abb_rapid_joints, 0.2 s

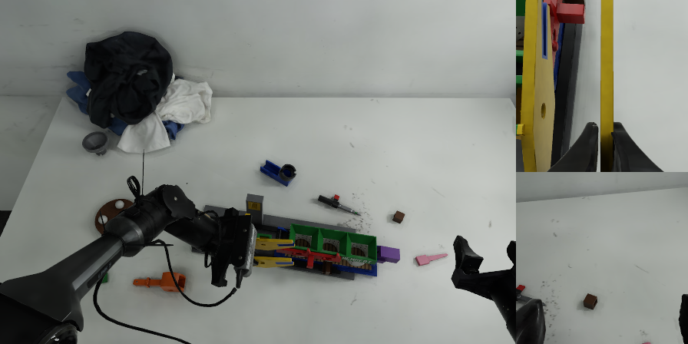R joints -9 32 -29 5 26 -5, 235 -324 261, 90 -11 -43, -12 -99 1, 71. L joints -21 99 -64 -48 57 102, 276 37 115, -7 -62 -78, -99 12 -1, 6. Camera 18 25 774, 57 0 -82, 0 -100 0
T_ROB_R: MoveAbsJ [-9.1,31.7,-29.2,4.8,26.1,-4.8], vmax, fine, tool0;
T_ROB_R: g_MoveTo 70.8;
T_ROB_L: MoveAbsJ [-21.3,99.5,-64.0,-47.8,57.2,102.1], vmax, fine, tool0;
T_ROB_L: g_MoveTo 6.0;

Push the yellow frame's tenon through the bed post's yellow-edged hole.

T_ROB_R: g_MoveTo 72.0;
T_ROB_L: MoveAbsJ [-20.7,103.5,-67.3,-49.0,60.9,105.6], vmax, fine, tool0;
T_ROB_L: g_MoveTo 0.0;
